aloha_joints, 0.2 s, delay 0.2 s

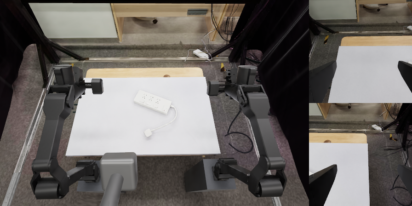R joints 1 70 73 -45 0 0, 349 -305 271, 75 1 -66, 2 -100 0, 86. L joints 0 70 75 -43 -1 1, 357 315 285, 78 2 -63, 1 -100 -3, 86. Camera -94 15 908, 48 -1 -88, -1 -100 0
[0.007, 1.229, 1.305, -0.756, -0.017, 0.018, 1.00, 0.013, 1.218, 1.277, -0.786, 0.000, -0.007, 1.00]

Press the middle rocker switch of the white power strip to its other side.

[-0.185, 1.505, 1.453, -0.837, -0.022, -0.039, 1.00, 0.013, 1.218, 1.277, -0.786, 0.001, -0.008, 1.00]
